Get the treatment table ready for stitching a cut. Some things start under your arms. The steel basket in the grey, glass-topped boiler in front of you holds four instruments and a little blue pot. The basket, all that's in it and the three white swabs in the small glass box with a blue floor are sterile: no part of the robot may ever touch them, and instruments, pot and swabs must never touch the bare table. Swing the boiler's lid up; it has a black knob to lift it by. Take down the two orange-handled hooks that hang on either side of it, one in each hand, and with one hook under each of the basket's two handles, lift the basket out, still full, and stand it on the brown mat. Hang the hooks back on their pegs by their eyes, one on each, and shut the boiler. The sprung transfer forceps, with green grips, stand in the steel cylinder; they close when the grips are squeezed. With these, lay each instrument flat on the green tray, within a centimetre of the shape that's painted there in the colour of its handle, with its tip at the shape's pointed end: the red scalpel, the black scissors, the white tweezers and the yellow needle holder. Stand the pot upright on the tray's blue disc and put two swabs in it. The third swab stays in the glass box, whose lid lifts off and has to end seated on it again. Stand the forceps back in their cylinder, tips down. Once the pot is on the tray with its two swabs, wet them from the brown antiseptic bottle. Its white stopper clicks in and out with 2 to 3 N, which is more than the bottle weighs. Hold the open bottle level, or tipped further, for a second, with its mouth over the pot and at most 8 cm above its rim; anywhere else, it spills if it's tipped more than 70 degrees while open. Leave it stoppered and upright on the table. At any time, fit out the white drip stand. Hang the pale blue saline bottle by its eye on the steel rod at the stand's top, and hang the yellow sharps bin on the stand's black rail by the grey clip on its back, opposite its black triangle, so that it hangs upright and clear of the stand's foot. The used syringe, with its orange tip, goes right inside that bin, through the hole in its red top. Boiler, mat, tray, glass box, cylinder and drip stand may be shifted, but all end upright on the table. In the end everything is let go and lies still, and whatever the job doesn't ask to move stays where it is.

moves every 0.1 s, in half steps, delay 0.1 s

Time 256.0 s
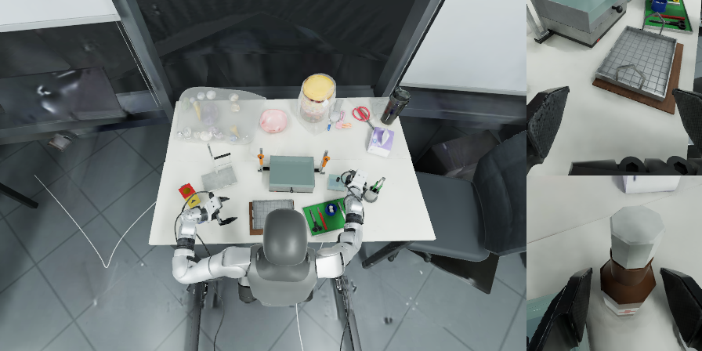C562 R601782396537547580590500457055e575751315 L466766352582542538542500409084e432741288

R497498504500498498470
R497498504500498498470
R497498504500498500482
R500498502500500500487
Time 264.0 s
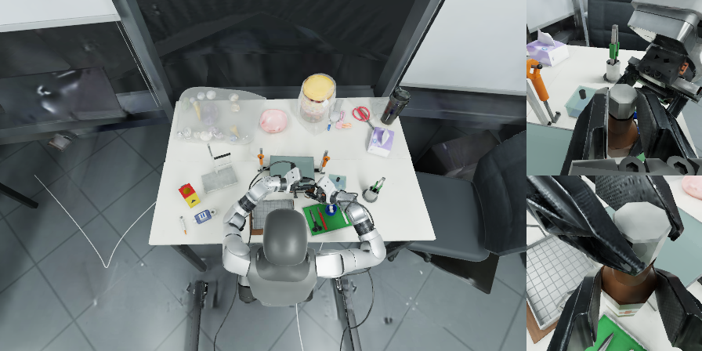C562 R540757370430546554561500579039e588739303 L546743369598517513513500401019e468747333

L500502500498500500490
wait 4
L498492500
L498482500
L500472500
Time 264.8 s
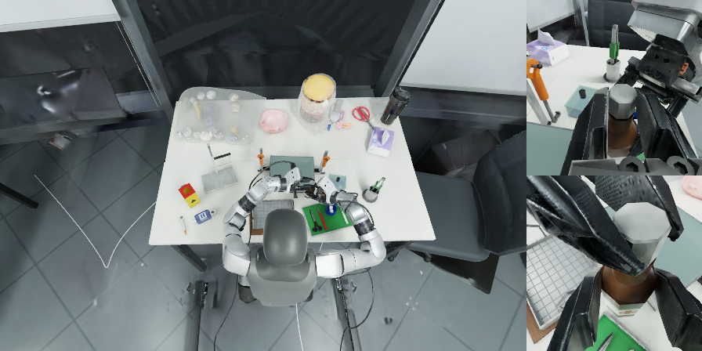C562 R540757370430546554561500579039e588739303 L546743368597518513514500401019e468747333

L500466500
L500462498
L500458498505502495490
L500474500
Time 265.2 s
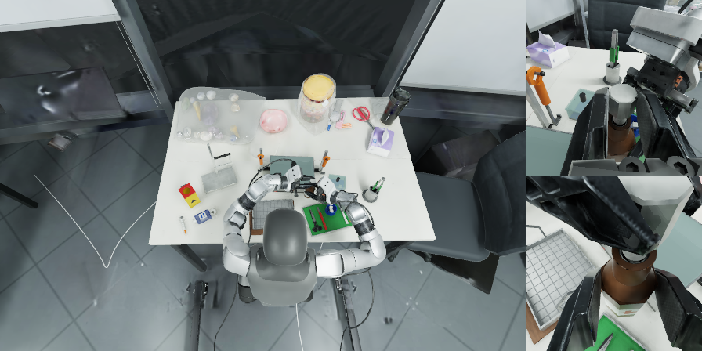C562 R540757370430546554561500579039e588739303 L546739368598518513513499401019e469745334

L498488502
L498492502
L498494502
L498494502
L498494502
L498494500
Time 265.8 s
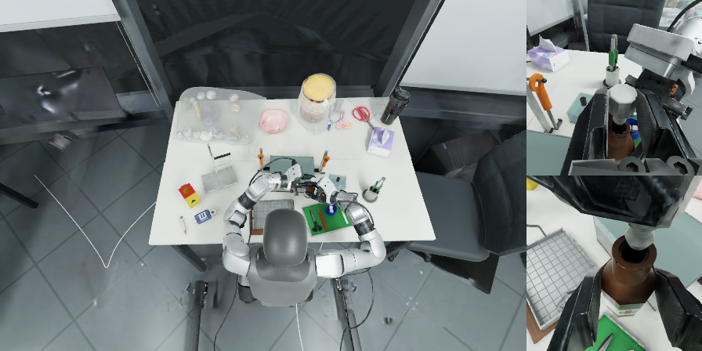C562 R540757370430546554561500579039e588739303 L546737368598517513513500401019e469744335

L498496500
hold
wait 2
R524508487503500496490
R548516473505500493490
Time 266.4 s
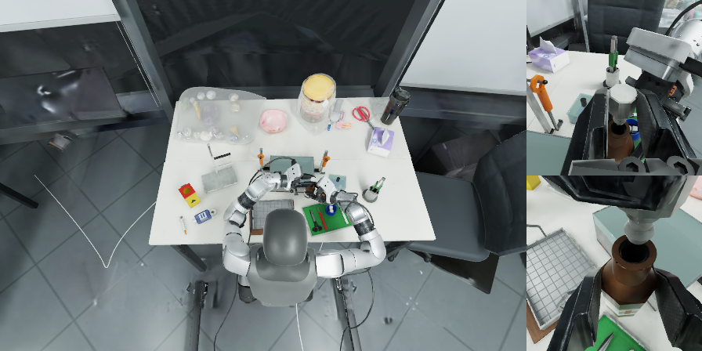C562 R541757370430547554561500579039e589738302 L546736368598517513513500401019e469744335

R566518477515504480490
R564508491526504472490
R563506501532504464490
R564510505532506462490
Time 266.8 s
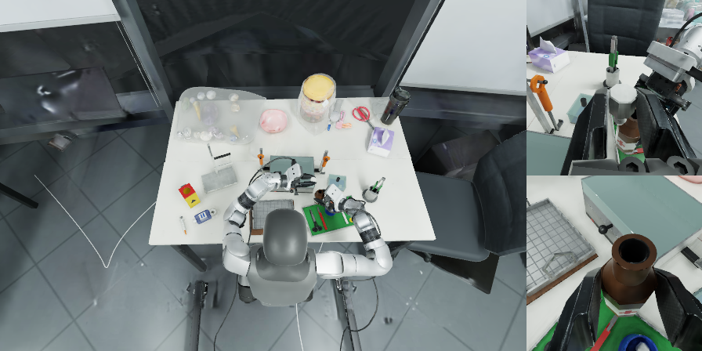C562 R552763365438552559563489577039e591737294 L546736368598517513513500401019e469744335

R564512505532506462490
R564512505532506462490
R566512506532508462490
R566512508532508462490
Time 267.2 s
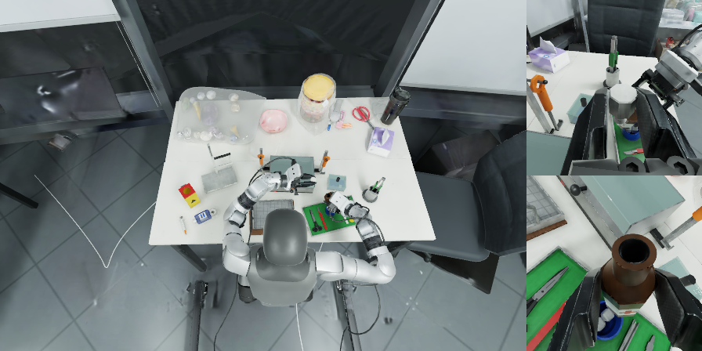C562 R563767365452553570561463570039e591736288 L546736368598517513513500401019e469744335

R556512506530502462490
R547514507528496460490
R533516507524488459490
R521522505520484460490
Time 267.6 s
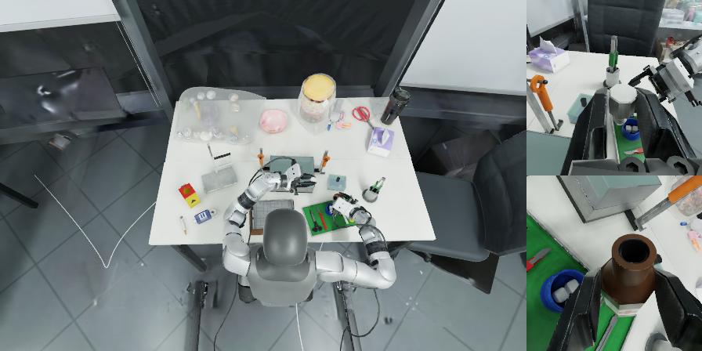C562 R572770366464550579550439561039e591736285 L546736368598517513513500401019e469744335

R513522506518480462490
R507518507516478462490
R505516505515478464490
R503516505513478464490
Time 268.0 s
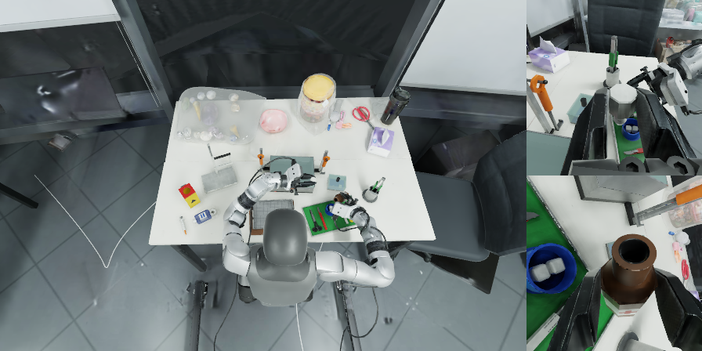C562 R574773368467549580528424558039e591737286 L546736368598517513513500401019e469744335

R503512505515478464490
R503508505516476462490
R503504505516476462490
R501500504514476462490
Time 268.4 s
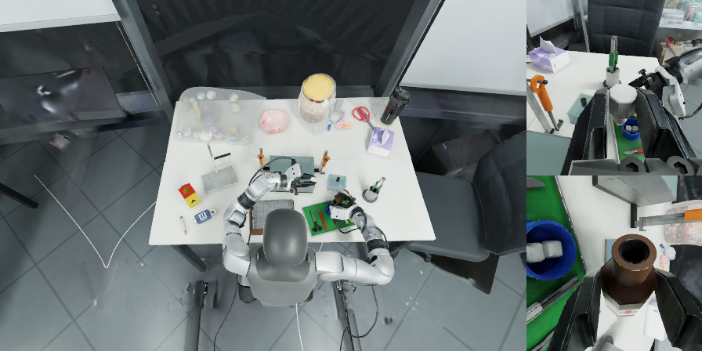C562 R574775369466549580502415553039e591737288 L546736368598517513513500401019e469744335

R501500504514478462490
R501498504516478462490
R499496506515478464490
R497494506515478464490
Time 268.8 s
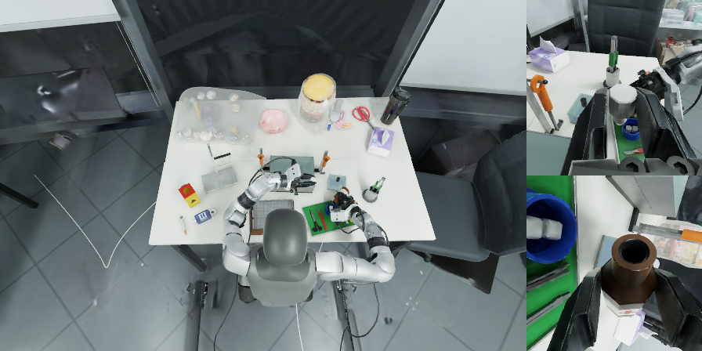C562 R574775369466550580476413544039e591736290 L546736368598517513513500401019e469744335

R497494506516478462490
R495494503516476462490
R495492505518478462490
R495492505517478464490e500498502
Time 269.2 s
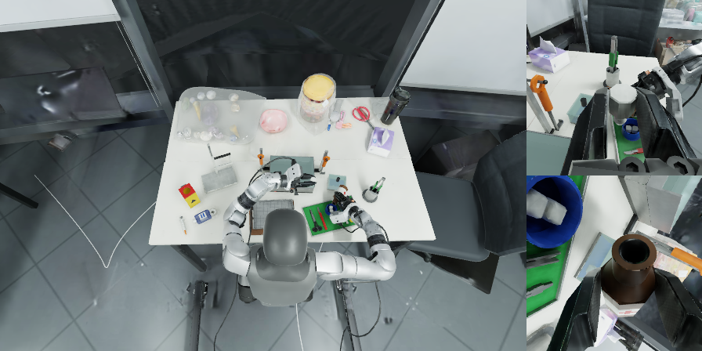C562 R573775370466550579452418531039e592734291 L546736368598517513513500401019e469744335

R495490505518478462490
R497488508518478462490
R497488506512484475490
R501490506508492487490
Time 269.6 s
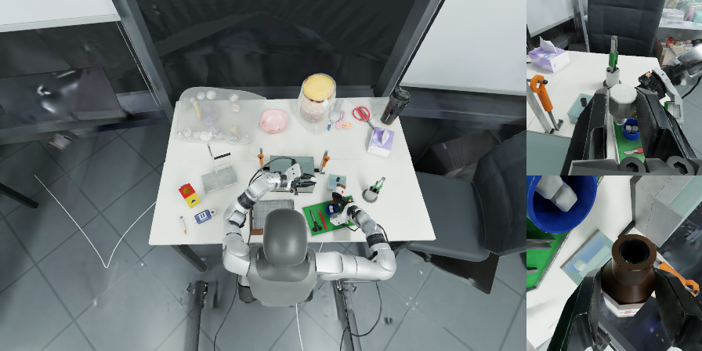C562 R572774370466551579433428517039e592734291 L546736368598517513513500401019e469744335

R502496502
R502496502
R504496503
R504494503
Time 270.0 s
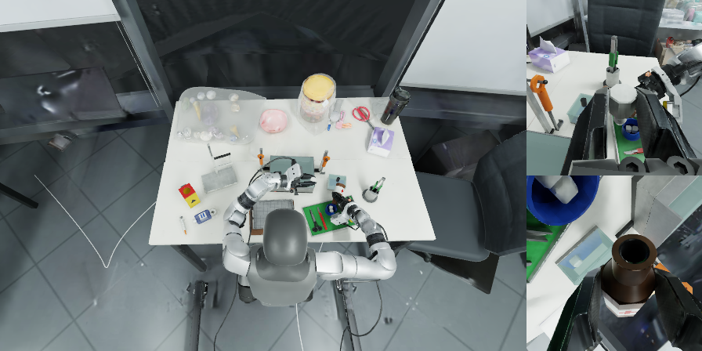C562 R572774371466551579430430514039e592733291 L546736368598517513513500401019e469744335

R504496503
R504498503
hold
hold
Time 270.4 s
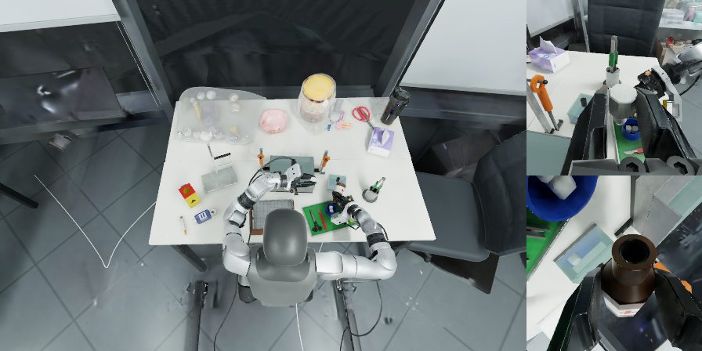C562 R572773371466550579430430514039e592733291 L546736368598517513513500401019e469744335

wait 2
R502502498494510513490
R505502497490518527490
R505504495484524538490
R507504495484524540490
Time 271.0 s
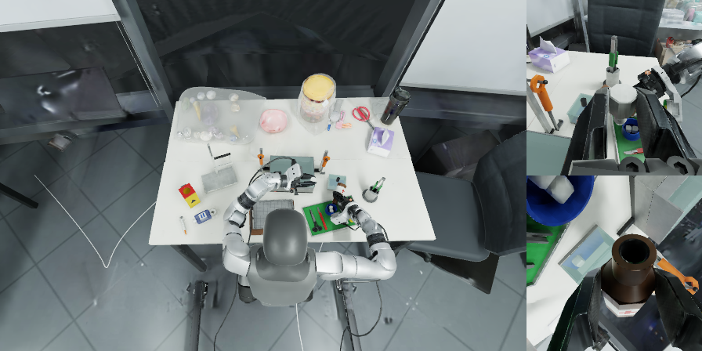C562 R573774371466550580436425520039e592734291 L546736368598517513513500401019e469744335

R505504495484524540490
R505506495484524540490
R503504494484524542490
R503504494484524542490
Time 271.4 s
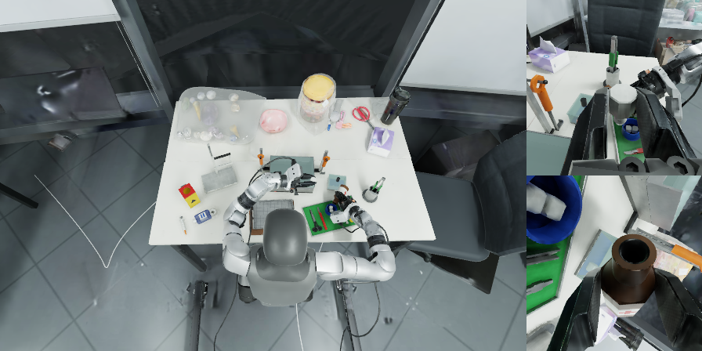C562 R574774370467550580458416535039e591735290 L546736368598517513513500401019e469744335

R503502492484524540490
R501502492484522540490
R501500494486524540490
R499500494486524542490
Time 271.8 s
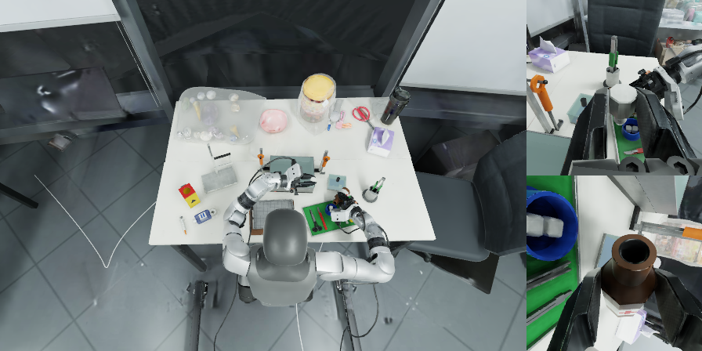C562 R575775369467550580483414547039e591736289 L546736368598517513513500401019e469744335

R499496494484524542490
R493492493484522542490
R491488493486522542490
R491486491486524540490
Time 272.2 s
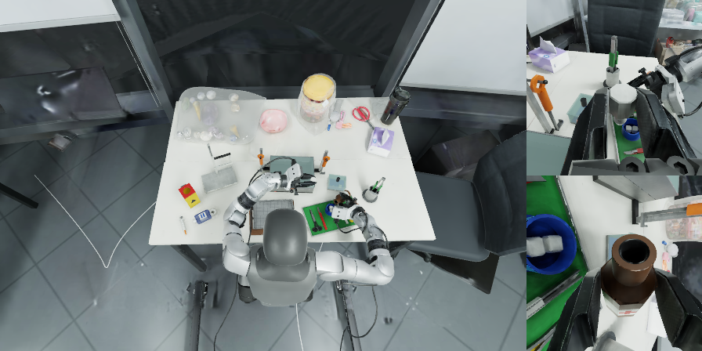C562 R576775368467550580510418556039e591737287 L546736368598517513513500401019e469744335

R491482491486522540490
R489478492486522540490
R485474494484520542490
R479474493482518542490
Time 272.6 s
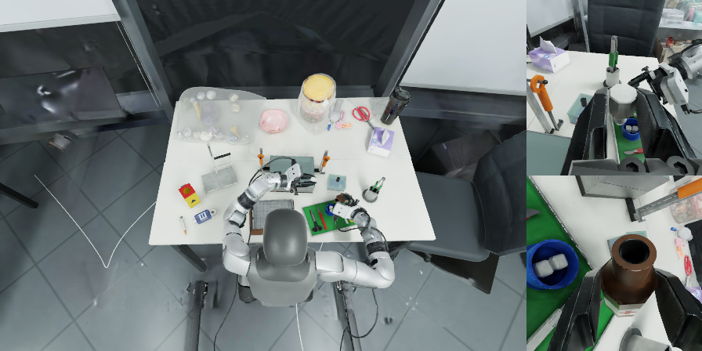C562 R575773367468550580536428560039e591737285 L546736368598517513513500401019e469744335

R466472495480512542490
R454472495478506541490
R440472497476498543490
R432470498476492543490
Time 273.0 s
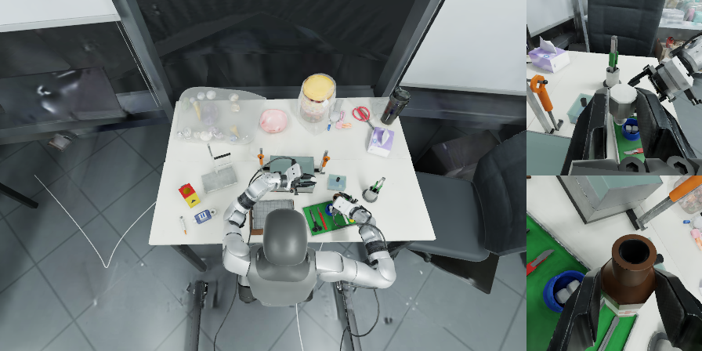C562 R570768366462552576555447564039e591736285 L546736368598517513513500401019e469744335

R428472497474490541490
R426478493470490540490
R426480491470488540490
R426480491470488540490
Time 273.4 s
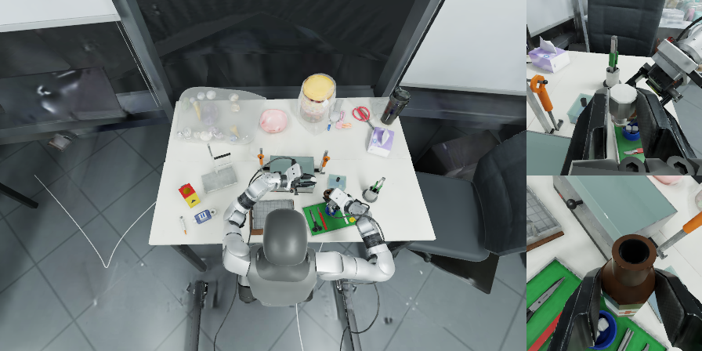C562 R559763367447551567562470572039e591736291 L546736368598517513513500401019e469744335

R451490491480492527490
R456490496483494522490
R456490498485494520490
R451484501487492522490
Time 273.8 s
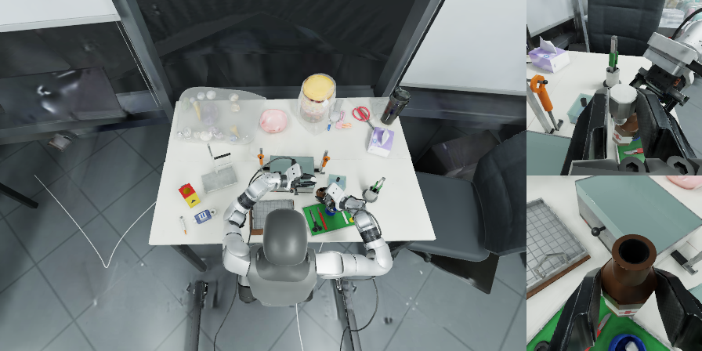C562 R550760367437550559563488577039e591737296 L546736368598517513513500401019e469744335

R460492498487494518490
R469494502492496511490
R475494504495496507490
R479494507
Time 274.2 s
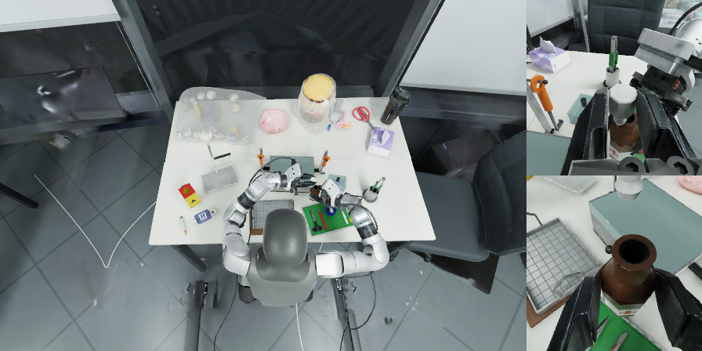C562 R545758368431548555561498579039e589738300 L546736368598517513513500401019e469744335

R479494507
R481494505
R479494505
R483494504
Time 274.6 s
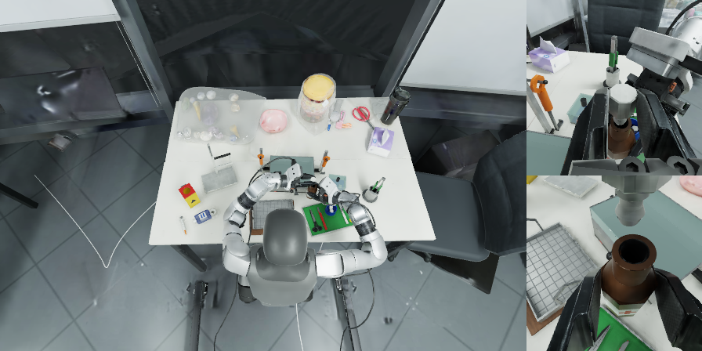C562 R542757370431548554561499579039e589738302 L546736368598517513513500401019e469744335

R486496502
R490496499
R492496499
R492494499
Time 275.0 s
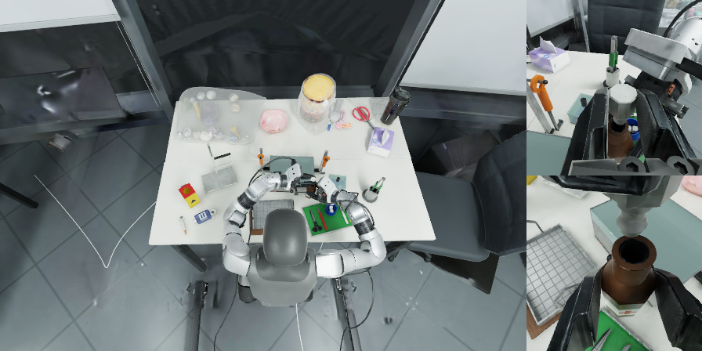C562 R541757370431548554561499579039e588738304 L546736368598517513513500401019e469744335

R492494499
R492494499
R494496499
R496498499
hold
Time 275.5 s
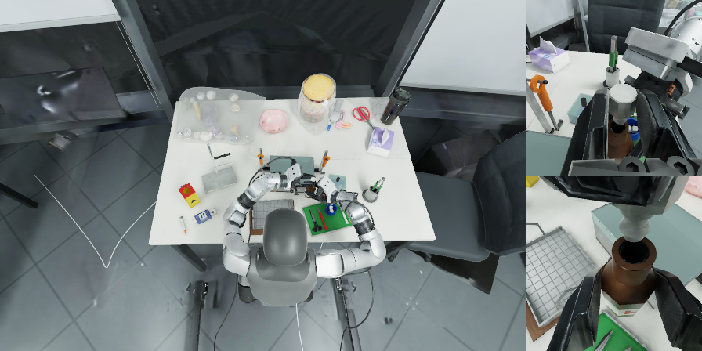C562 R541757370430547554561500579039e588738304 L546736368598517513513500401019e469744335

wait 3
L502504500
L504510501
L504516501
L502524500
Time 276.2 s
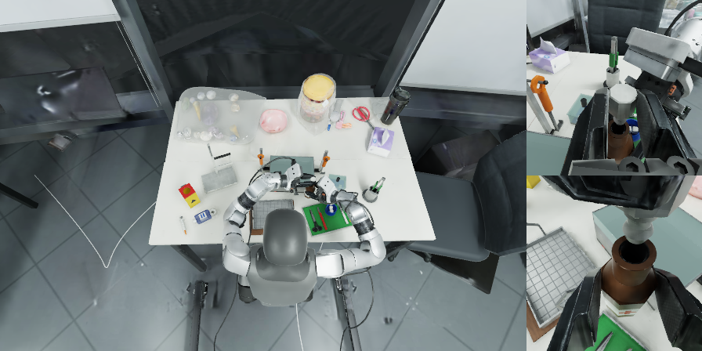C562 R541757370430547554561500580039e588738304 L546737369598516513513500401019e469744335

L502524500
L502524498
L502522498
L502522498
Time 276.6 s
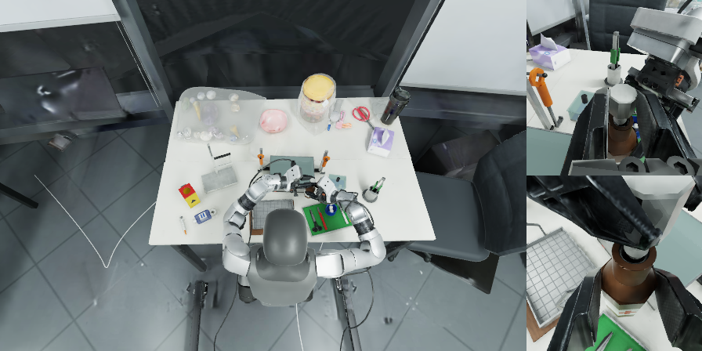C562 R540757370430547554561500580039e588739304 L546740369598516514514500401019e468746334

L502518498
L502520498
L502520498
L502520498
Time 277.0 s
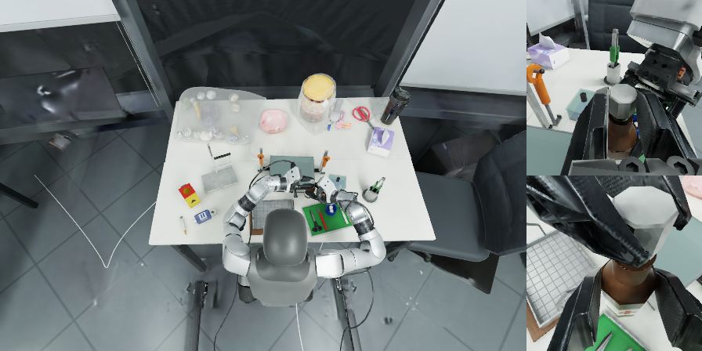C562 R541757370430547553561500580039e588739304 L546742369598516513513501401019e468747333

L502518498
L502516498
L502516498
L502516498
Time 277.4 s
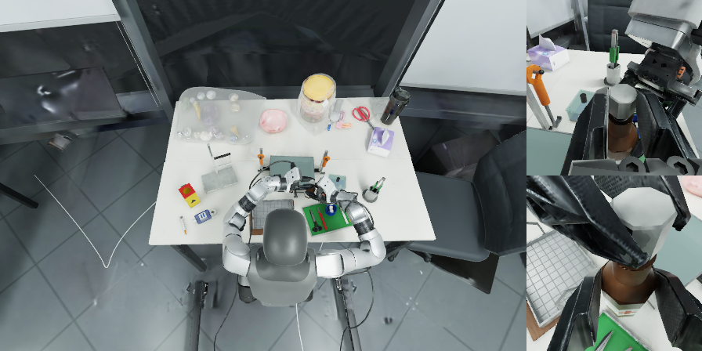C562 R541757370430548553561500579039e588739304 L546742369598515513513501401019e468748333

L502516498
L500514498
L500506498
L500506500
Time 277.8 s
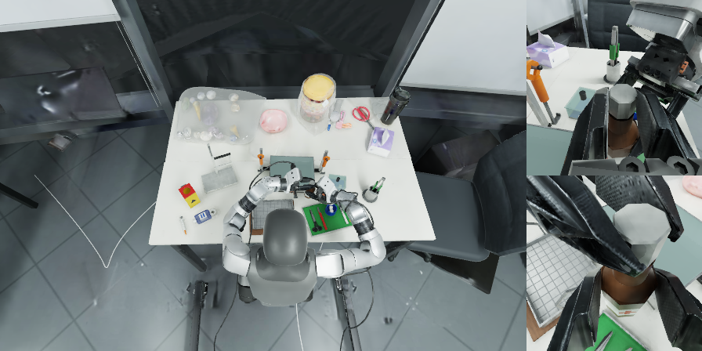C562 R541757370430548553561500580039e588739304 L546743369598516513513501401019e468748333

L500504498
L500504498
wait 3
L500504500498500502519
L500502500498500502519
L500496500500500498513
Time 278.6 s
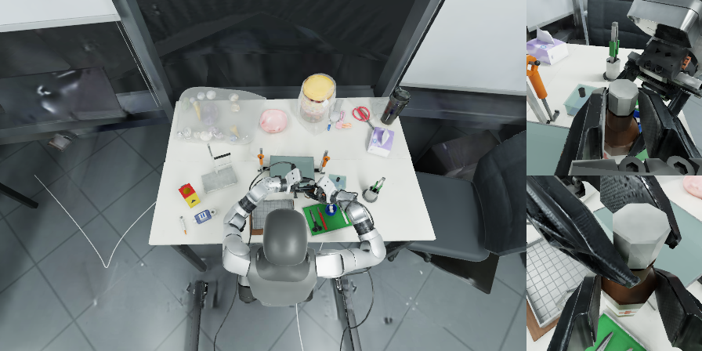C562 R540757370430547553560499580039e588739304 L546746368597519513513499401029e468748333

R504506499 L500484502505500495500
R504506499 L500484502505500495500
R502506498 L500486502
R502504498 L500492502
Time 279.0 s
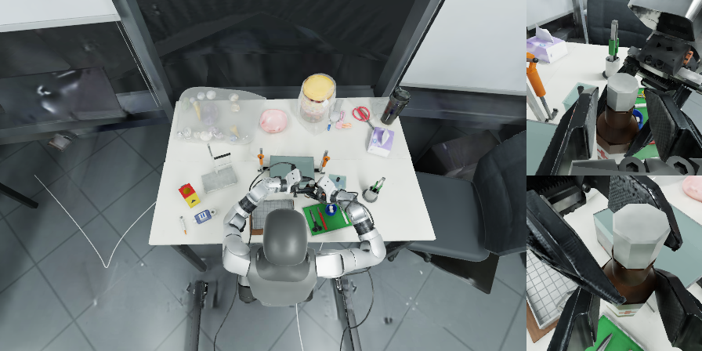C562 R540756370429547553560499580039e588738304 L546745368598518513513499401036e468748332

L470490498
L442488494500498500500
L421486488
L449488487
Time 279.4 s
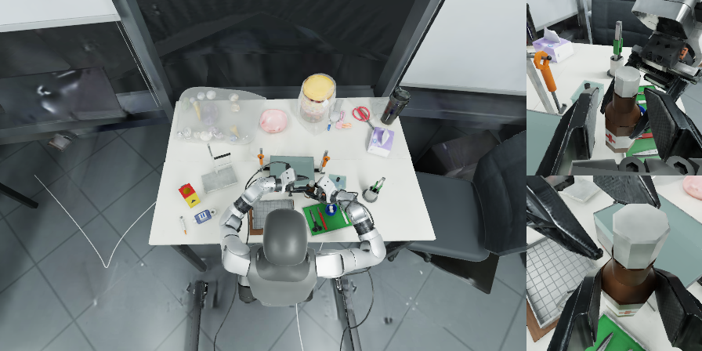C562 R540757370430547553560500580039e588739304 L539744369597518515515501401036e464748331

R523504509500514500490 L449496489492494503505
R543506521500526500490 L439508487485484506505
R551504524500528500490 L429514488483480508500
R558502529502532500490 L429512486483478508500
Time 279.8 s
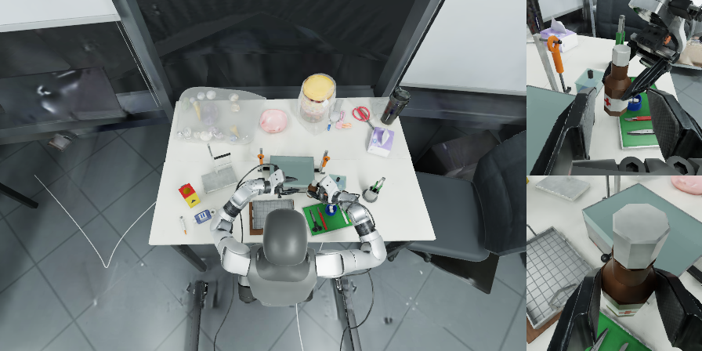C562 R544758372435547559567500574039e588739302 L529744367596521520521497402040e455749327

R566504532500536500490 L427514487480476509500
R557502527500530502490 L439514487483478508500
R557502527500532502490 L437514487483478508500
R561504527502534502490 L429518488482476510500
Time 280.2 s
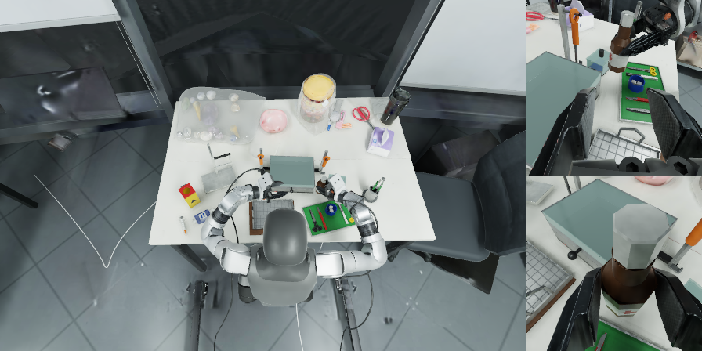C562 R554758377447547570580500560039e589739301 L517746365591528530534489407040e448749320

R553504524502530500490 L435516490484478510500
R557504527500532500490 L437516489483478508500
R560506529500534500490 L429520490480474509500
R555506524500530502490 L435520490482476510500
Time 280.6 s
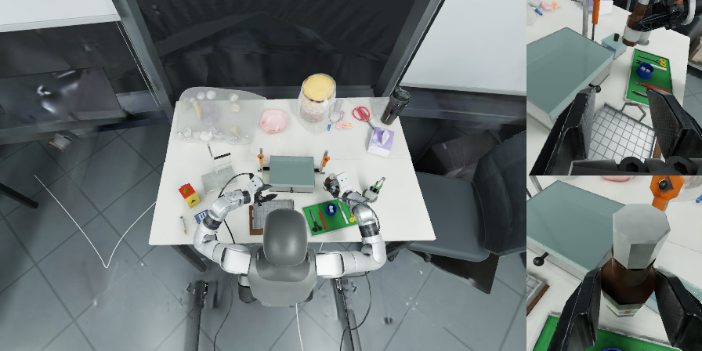C562 R564759381461547579590500544039e588740300 L505749363585536540548483414040e442748314

R557500527502530500490 L433518488483476508500
R562500529502534500490 L427520487480474509500
R553502526502530500490 L433518490482478510500
R555504524500532500490 L433516488483478508500
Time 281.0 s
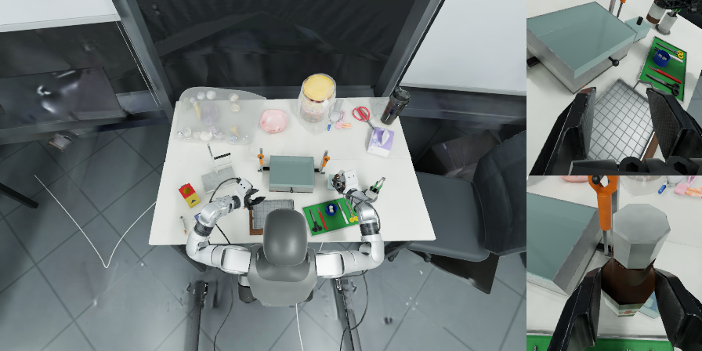C562 R574761385477547585597500526039e587742302 L493752361576544548561478424040e438747307

R563502527500534498490 L425520487480474509500
R555502524500530500490 L433520490480476509500
R559506523500530498490 L431516490480476509500
R563506525500534498490 L425522489478474509500
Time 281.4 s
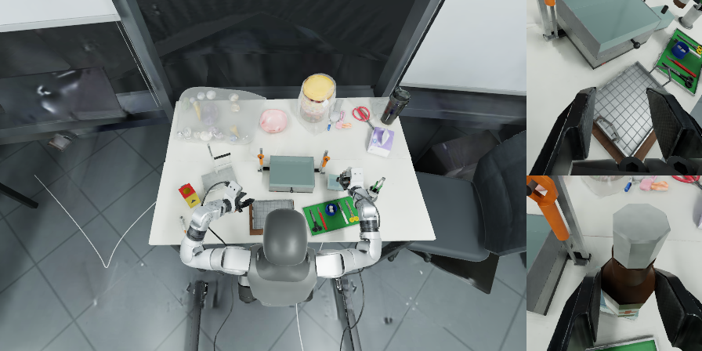C562 R583762389492547588600502508039e586743305 L482754359566553553572475435040e434744301

R555504524500530498490 L431522488481476507500
R553510522500530498490 L431518488483474508500e481466461
R557514523501534496490 L423520487480472509500e482460459
R547512521501530496490 L431516490483476508500
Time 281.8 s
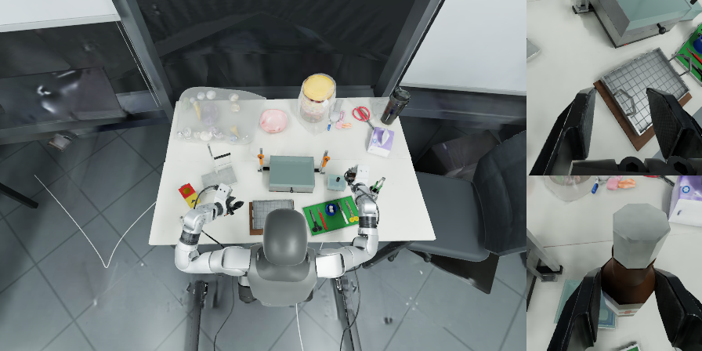C562 R592763393509548587599503489039e584744309 L470758357555562556582473449040e432741296

R542522518501530494490 L432512492485476506500
R536536515501530496490 L423518489482472510500
R526534514501524496490 L431518488482476510500
R519532509501520494490 L429518488480474509500e491464480
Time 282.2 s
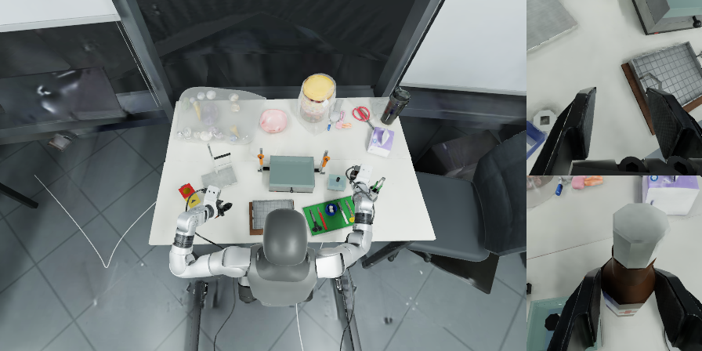C562 R599769396525549584595503470039e580746312 L459761355543569558590474464040e430736291

R507540505501518492490 L421520484478472509500e491458480
R497536506501514494490 L431516488483474508500
R503528505501508492490 L430512492485474508500
R501530504501502494490 L423516489482472510500
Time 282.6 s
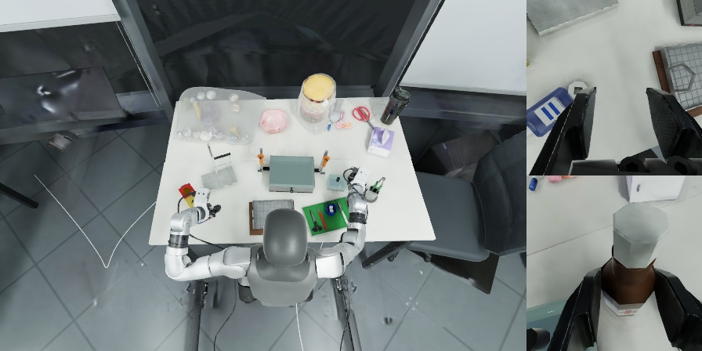C562 R601776396534549580591503459039e576749314 L447764353531577555595476480040e429731289

R497524506501498494490 L428520483480476509500
R495514507501496494490 L424522483480474511500e497468495
R493506507501496494490 L418522482480472513500e496462499
R493502507501496494490 L427518485484474510500
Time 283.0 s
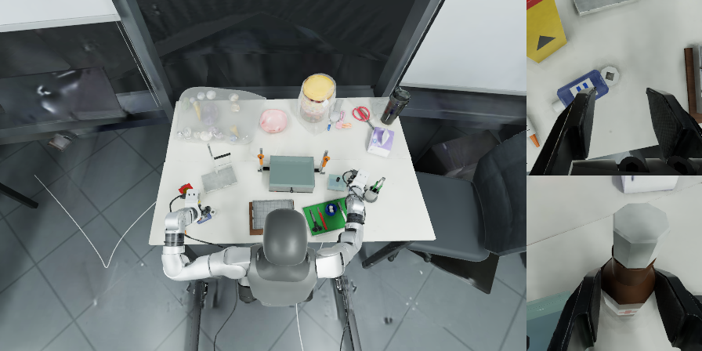C562 R602781396536549579590502457039e575751315 L436767351519584551598480496040e429728289

R491498509501496494490 L427520487483474508500
R491500507501496494490 L420524482480472511500
R491500507501494496490 L426524481480474511500
R491498509501494496490 L428532479480472509500
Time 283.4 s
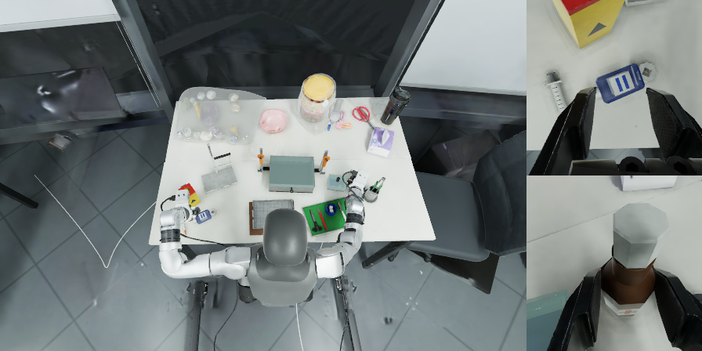C562 R602782396537548579590502457039e575751315 L425769350508589545598485511040e428723290

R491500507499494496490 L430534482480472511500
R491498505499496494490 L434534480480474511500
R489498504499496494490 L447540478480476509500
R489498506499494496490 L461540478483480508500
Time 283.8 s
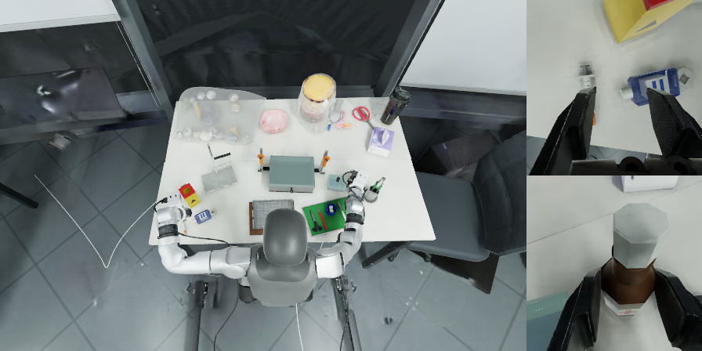C562 R602782396537548580590502457039e574751315 L415774349498592539596491525040e428722294

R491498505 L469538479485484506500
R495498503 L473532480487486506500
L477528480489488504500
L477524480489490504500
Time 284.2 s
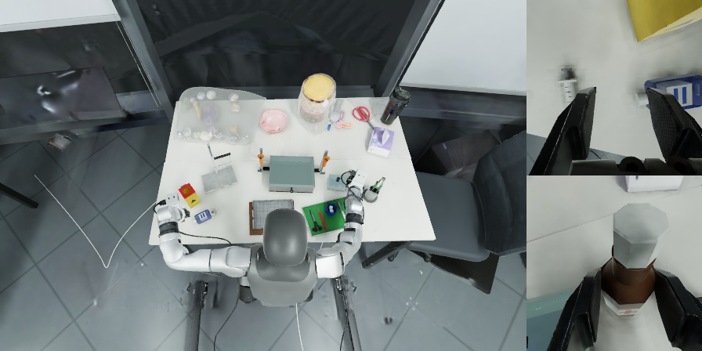C562 R601782396536548580591501459039e574751315 L412779348494594534595495532040e429723297

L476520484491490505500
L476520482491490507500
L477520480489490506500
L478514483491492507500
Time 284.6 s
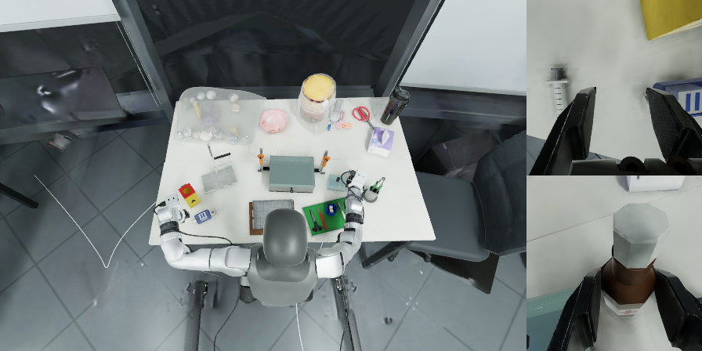C562 R601782396535548580591501459039e574751315 L411782348492595531593496536040e429725298

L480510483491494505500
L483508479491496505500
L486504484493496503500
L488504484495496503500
